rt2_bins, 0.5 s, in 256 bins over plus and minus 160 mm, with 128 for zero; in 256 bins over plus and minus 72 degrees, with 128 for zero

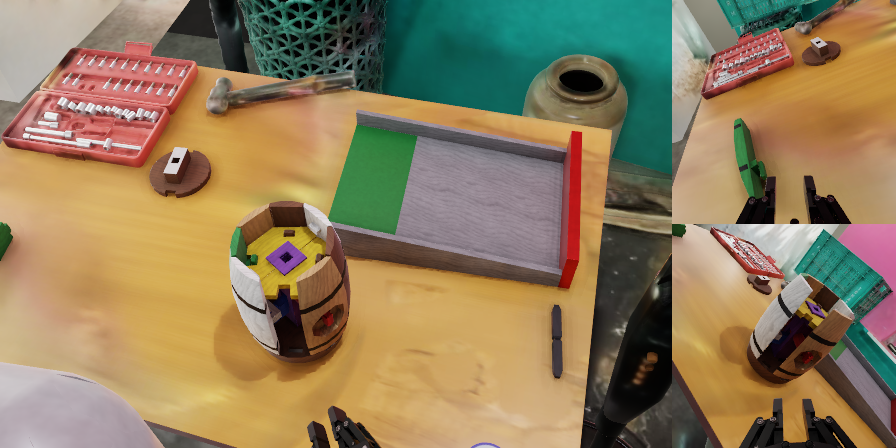R 245 -102 105, 87 42 -25, 49 -68 55, 18. L 317 359 69, 92 -11 -37, -23 -93 -29, 26. Camera 12 -202 725, 60 17 -78, 19 -98 -8

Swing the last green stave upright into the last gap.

0 128 128 128 128 128 128 194 119 164 111 102 129 154 159
